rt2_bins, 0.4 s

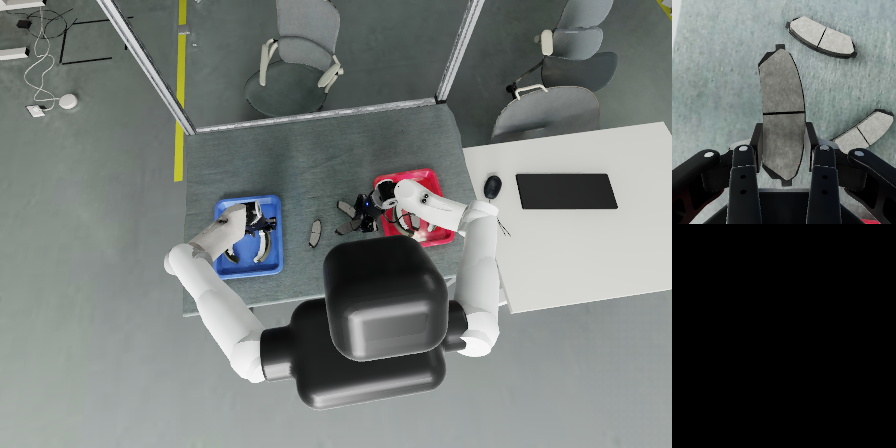R 393 -53 143, -8 41 -91, 99 16 -1, 36. L 423 288 81, -1 0 -100, -5 100 0, 53. Camera -34 47 1260, 36 -2 -93, -11 -99 -2

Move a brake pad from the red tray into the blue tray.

0 126 138 131 130 128 144 255 128 128 129 128 128 128 101
